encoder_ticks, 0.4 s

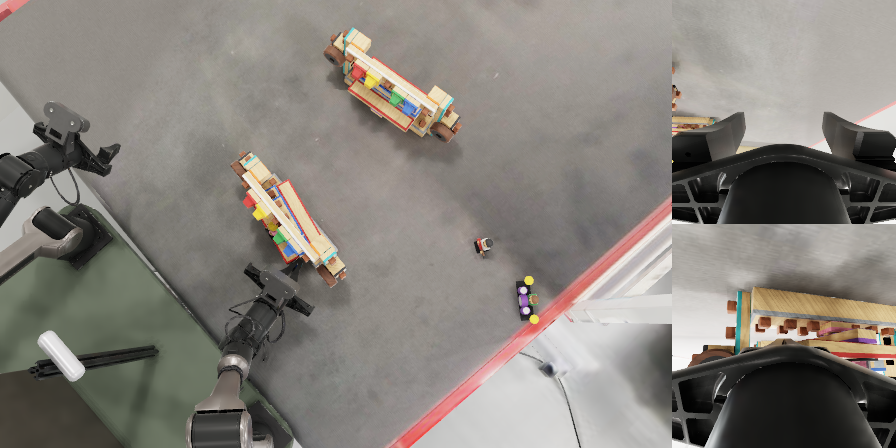R joints 51 100 -29 48 -41 -20, 320 -88 75, 82 23 -53, -27 96 1, 0. L joints 14 45 -43 2 57 -2, 193 355 214, 59 17 -79, -27 96 0, 84. Camera 304 -226 1498, 10 10 -99, 74 -68 0
2624,3191,1715,2597,1576,1823,0,2207,2562,1564,2069,2699,2025,84

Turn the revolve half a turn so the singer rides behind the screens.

2791,3200,1690,2800,1527,1745,0,2207,2562,1564,2069,2699,2025,84
